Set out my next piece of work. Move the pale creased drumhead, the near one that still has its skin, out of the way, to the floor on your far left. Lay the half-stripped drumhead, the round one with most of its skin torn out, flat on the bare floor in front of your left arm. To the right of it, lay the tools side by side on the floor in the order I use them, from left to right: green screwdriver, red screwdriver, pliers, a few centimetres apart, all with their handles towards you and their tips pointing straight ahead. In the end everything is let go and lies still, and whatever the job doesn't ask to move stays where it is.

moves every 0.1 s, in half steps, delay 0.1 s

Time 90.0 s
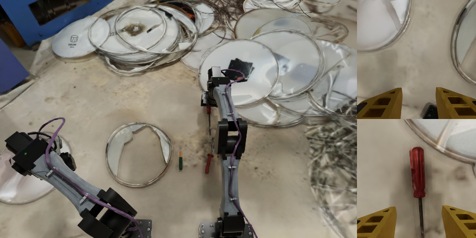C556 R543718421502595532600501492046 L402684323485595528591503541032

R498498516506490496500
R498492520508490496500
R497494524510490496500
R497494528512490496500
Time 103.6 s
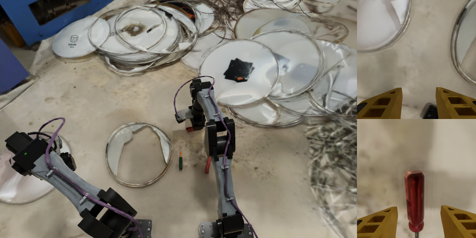C556 R521727396490599494477503597046 L402684323485595528591503541032

R536438501504618478506
R532440505506640484500
R528442507508656486500
R526446507508662488500
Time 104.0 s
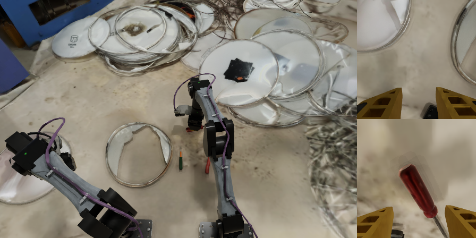C556 R522725395496600494528507596053 L402684323485595528591503541032

R524446507508666488500
R524446509508668488500
R524446509508670488500
R524446509508670488500
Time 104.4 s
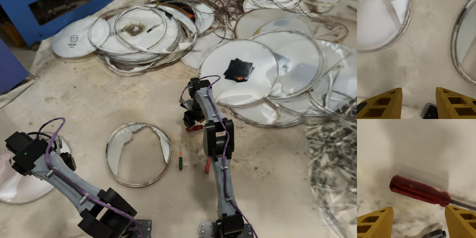C556 R522725395496600494586506550053 L402684323485595528591503541032

R526446509508672488500
R526446511508672488500
R526446511508672488500
R526446511508670488500
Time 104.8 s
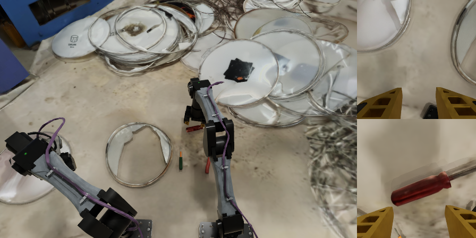C556 R522725395497600493597502474053 L402684323485595528591503541032

R526446511510658488500
R526446511510644488500
R526474511510610488500
R526500511512582490500
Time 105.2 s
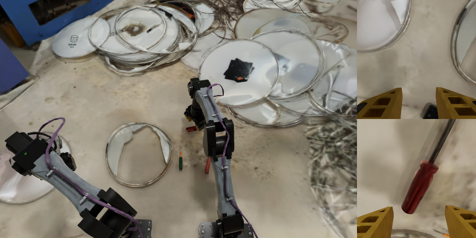C556 R522725395496600493562497422053 L402684323485595528591503541032

R526496513514552490500
R523490525520536492500
R521478536524526493500
R521482534524522493500
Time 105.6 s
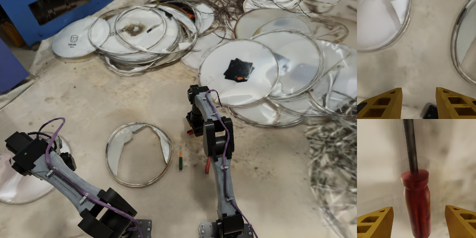C556 R523735392497599488535490407053 L402684323485595528591503541032

R521478534524518493500
R521484532522516493500
R523490533520512492500
R523494531518510492500
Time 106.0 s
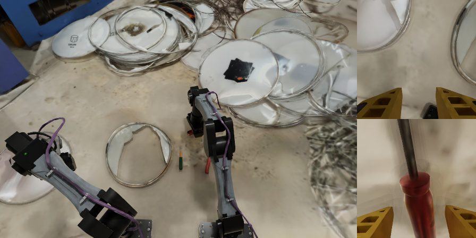C556 R523736392497600491530493405053 L402684323485595528591503541032

R523494531516510492500
R523500529516508492500
R523506529514508492500
R523512529514508492500
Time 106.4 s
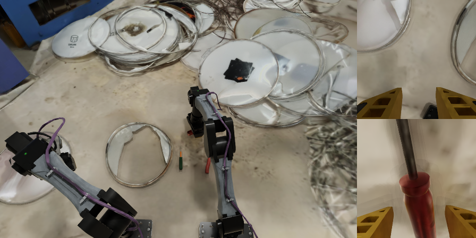C556 R523736392496600492530494405053 L402684323485595528591503541032

R523512529514508492480
R523510529514508492480
R525510523512508490489
R528508515506508488500
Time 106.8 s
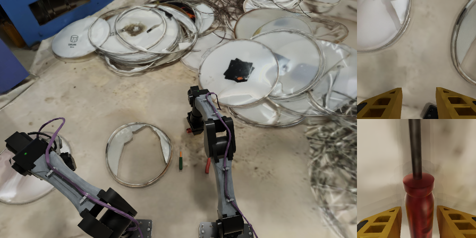C556 R522736394495600496530498405034 L402684323485595528591503541032

R528508513506508488500
R528508515506508488500
R528508515506508488465
R528506515506508488465
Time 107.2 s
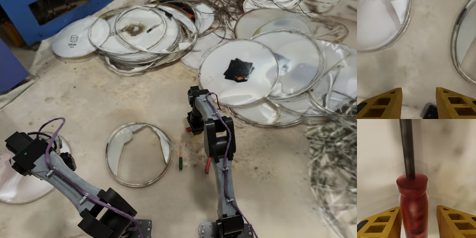C556 R522736395495600497530498405029 L402684323485595528591503541032

R530506509504508488475
R530506509504508488475
R530506509504508488475
R530506509504508488490
R530506509504508488490
R528506509504508488490
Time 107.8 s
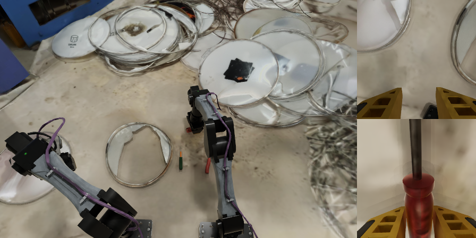C556 R522736395495600497529499404025 L402684323485595528591503541032

R526506509504506488490
R526506509504506488490
R528506509504506488490
R528506509504506488490
R528506509504506488490
R528506509504506488490
R528506509504506488490
R526506509504506488490
R526506509504506488490
R528476509504506488490
R528446507504506488490
R528404501504502488490
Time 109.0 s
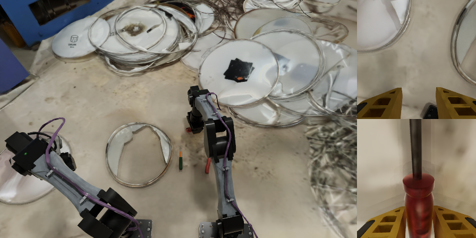C556 R522736395495600497529499404025 L402684323485595528591503541032

R526364493504498490490
R522382479506484492490
R519414456506472492490
R519434436506460492490
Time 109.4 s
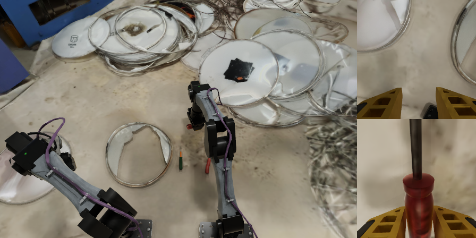C556 R522729395496600497530498405025 L402684323485595528591503541032

R511436438512452494490
R503432456522446498490
R499432464526442501490
R499436466526442501490
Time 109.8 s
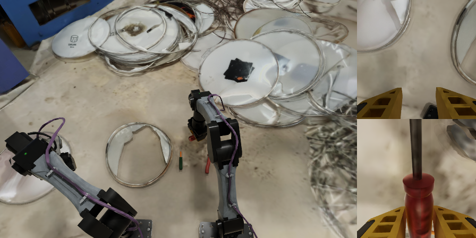C556 R524728378498599488551490414025 L402684323485595528591503541032

R499442466524442501490
R499446464522442500490
R499448462522442500490
R499448460522442500490
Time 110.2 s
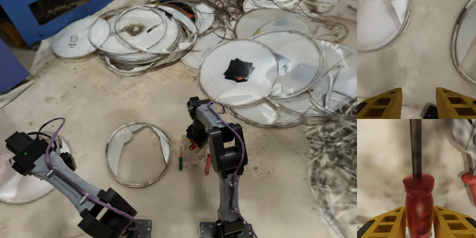C556 R523727369498599488570493429024 L402684323485595528591503541032

R499448460522442502490
R499450460522442502490
R497454460522442502490
R497456460520442502490
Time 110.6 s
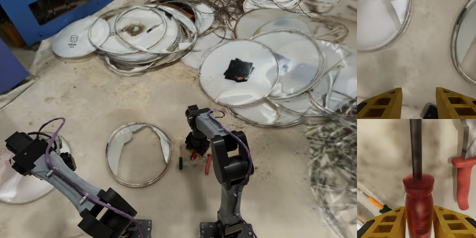C556 R522726356499599488588495453024 L402684323485595528591503541032

R497458458520442502490
R497466458520442504490
R497474458520442504490
R499502476518456502490
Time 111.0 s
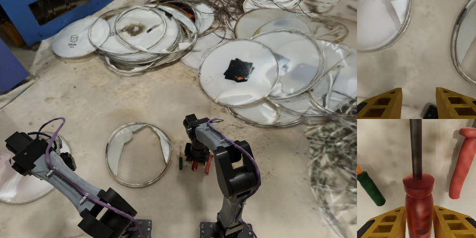C556 R521726344500599488598498479024 L402684323485595528591503541032

R498520496516470502490
R500530512516482502490
R499520524516488502490
R497520526514492500490
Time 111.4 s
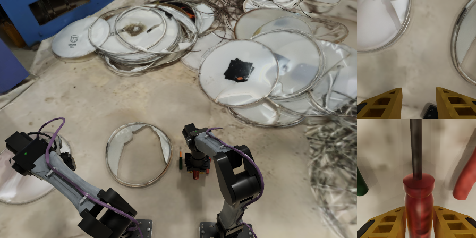C556 R521731338500599488600499493024 L402684323485595528591503541032

R497520526512494500490
R500518522512496498490
R500508520512496498490
R500504522512496498490
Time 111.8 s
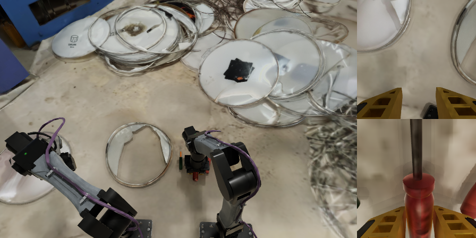C556 R521736338500599488600499495025 L402684323485595528591503541032

R500510520512496498490
R502514518510496498490
R502514518510496500490
R500508522512496500490
R497502524514498500490
R499502524514498500521
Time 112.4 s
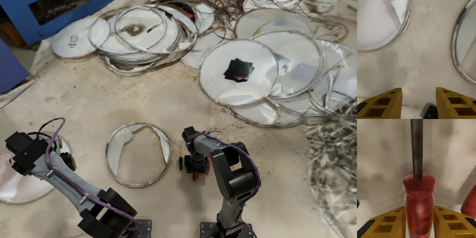C556 R521736338500599489600499495024 L402684323485595528591503541032

R499502524514498500521
R497502524514498500518
R500500500500500500500
R500500500
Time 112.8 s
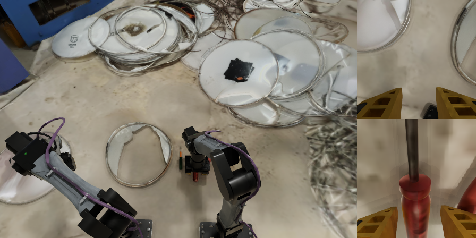C556 R522736338502599489600497496043 L402684323485595528591503541032

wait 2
R500474502
R500450502
R500410502502500500500
R496374510508500502500
R500346504518500506500
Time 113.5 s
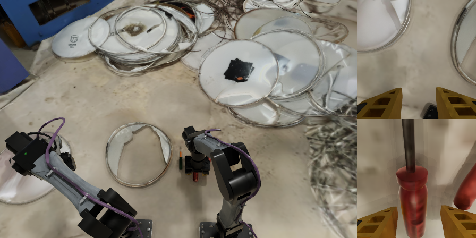C556 R522733338503599486600496496044 L402684323485595528591503541032

R506334488524500507500
R517340462528500509500
R523348449532500509500
R521376452532500509500
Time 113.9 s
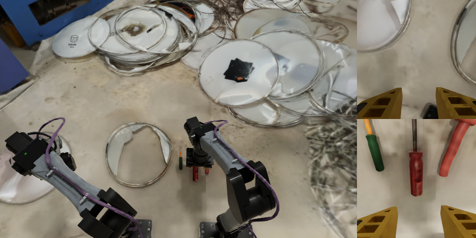C556 R522715338499600496600500496044 L402684323485595528591503541032

R519402460532500507500
R513438476520502504500
R512464486512504500500
R510476492508504498500
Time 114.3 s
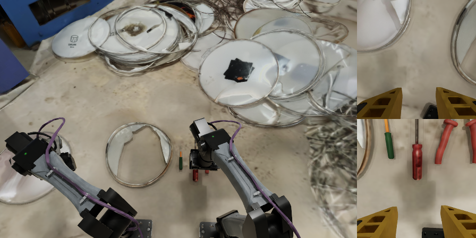C556 R523700332493599510600507498044 L402684323485595528591503541032

R510478496508504498500
R510478496508504498500
R510478498510502500500
R510478498510502500500
R508478498510502500500
R508478498510502500500
R508478498510502500500
R508478498510502500500
R508478498510502500500
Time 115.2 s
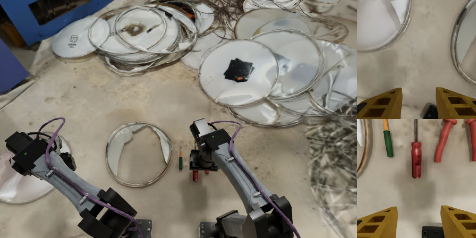C556 R523700331494599510600507497044 L402684323485595528591503541032

R508480498508502498500
R508484500506502498500
R506492502
R506492504
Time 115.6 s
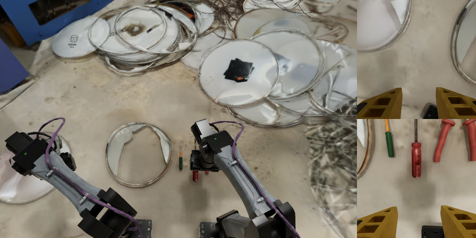C556 R524698331493599512600507497044 L402684323485595528591503541032

R504492504
R504492504
R504492506
R504492506
R504492506
R504492506
R504492506
R504492506
R502492506
R500492504
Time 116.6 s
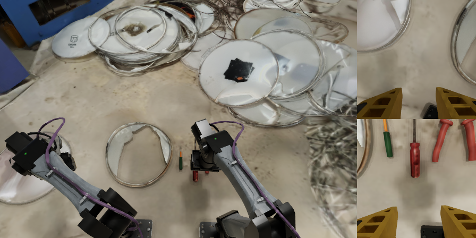C556 R524698330494599512600506497044 L402684323485595528591503541032

R500492504
R500492504
R500494504
R500494504
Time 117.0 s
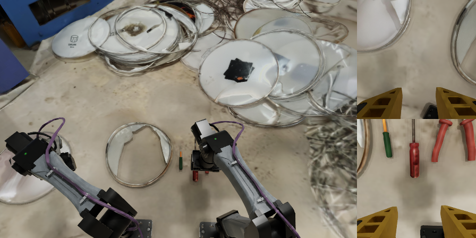C556 R524698330495599512600506497044 L402684323485595528591503541032

R500494504
R500494504
R500494504
R500494504
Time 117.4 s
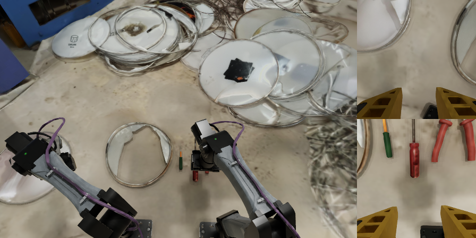C556 R524698330494599512600506497044 L402684323485595528591503541032

R500494504
R498496504
R498496504
R498496504
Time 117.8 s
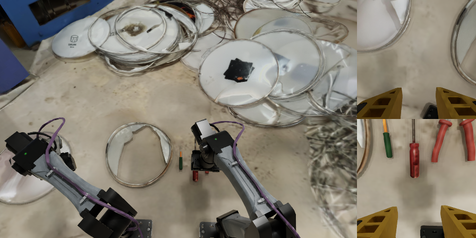C556 R525698330494599513600506497044 L402684323485595528591503541032

done
